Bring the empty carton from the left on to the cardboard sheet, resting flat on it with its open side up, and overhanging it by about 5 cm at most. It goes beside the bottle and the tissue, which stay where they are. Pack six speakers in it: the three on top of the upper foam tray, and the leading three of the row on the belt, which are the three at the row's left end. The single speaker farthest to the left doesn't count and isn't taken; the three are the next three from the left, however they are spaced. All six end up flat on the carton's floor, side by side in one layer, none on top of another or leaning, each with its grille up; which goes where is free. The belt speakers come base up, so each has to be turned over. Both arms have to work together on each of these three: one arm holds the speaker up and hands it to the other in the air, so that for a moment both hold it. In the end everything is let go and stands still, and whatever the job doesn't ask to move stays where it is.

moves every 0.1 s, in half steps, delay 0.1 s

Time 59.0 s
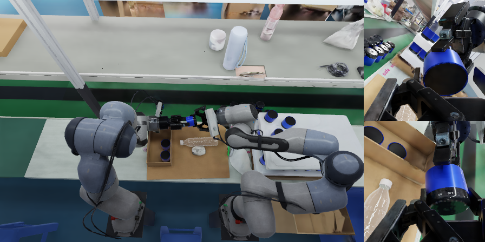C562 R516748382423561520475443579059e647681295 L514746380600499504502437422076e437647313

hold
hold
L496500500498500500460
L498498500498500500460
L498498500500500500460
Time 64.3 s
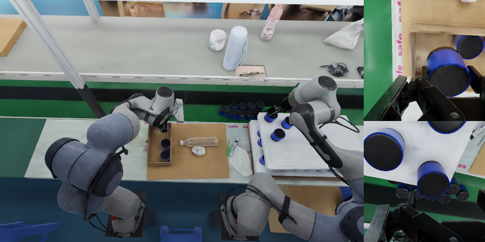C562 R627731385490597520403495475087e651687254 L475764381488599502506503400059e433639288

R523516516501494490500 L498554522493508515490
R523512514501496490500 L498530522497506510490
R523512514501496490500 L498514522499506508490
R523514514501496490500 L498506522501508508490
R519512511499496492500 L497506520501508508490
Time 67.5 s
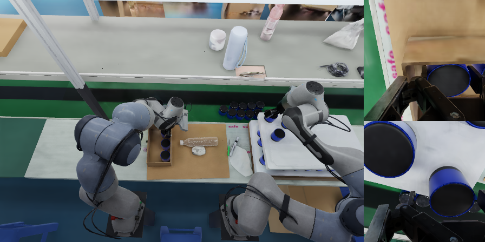C562 R630745389495598520404501471087e652686257 L476791384478598499500499400059e442647311

R494500494 L505518508
R498500494500502502488 L503518508
R502498496500500502488 L502516506
R502498496500500502489 L502514504
R502498496 L504508502
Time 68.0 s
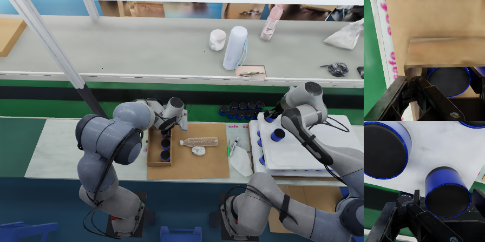C562 R629746389495598520404500472075e652687257 L476792385479598500501500400059e443648312

L504502502
L504496502
R496498500 L502496502
R498498500 L500498502
hold
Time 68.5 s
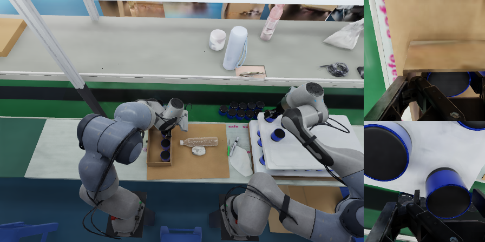C562 R629746389494598520404499473075e652687257 L477793384479598500501500400059e443648313

hold
R500500498500498498460 L498498500500498500514
R500500498500498498460 L498498500500498500507
R500500498500498498460 L500500500500498500507
R502500500500500500460
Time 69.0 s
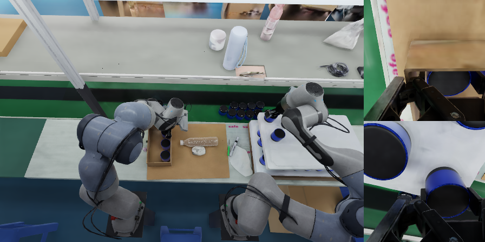C562 R629745389494598520404500472060e652687257 L477793385479598500501501400066e443648313

R502502498498500500460
R504502500498500500460
R504502500
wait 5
R502484502 L495488490
R502468502 L493474482
R494430498500498500490 L493454482
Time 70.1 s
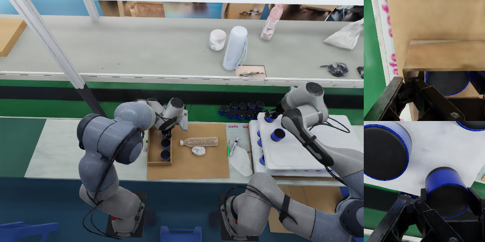C562 R629745389494598520404500472059e652687257 L477793385479598500502501400066e443648312

R486396497500494500490 L495432482
R440394478500484498490 L495412482
R401408461498476496490e475454492 L499402480
R364446446496470494490e475458488 L500396478498506496500
R345478435495468492490 L502398476498508496500
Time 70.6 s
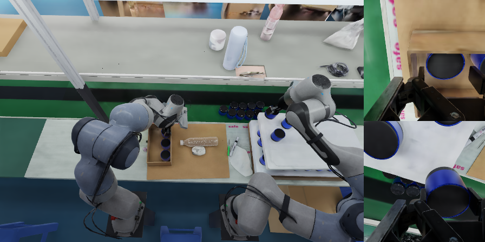C562 R621730385491598520407498464059e650684256 L476784385477597501503501400066e441645307

R337506434495466492490 L490384473498514494522
R335518434495466492490 L480370467498520494522
R333524442496466494490 L443366456498528494522
R328524453498466496490e488468533 L406368445498532494509
R323524463500466498490e488462551 L367392432498534494500
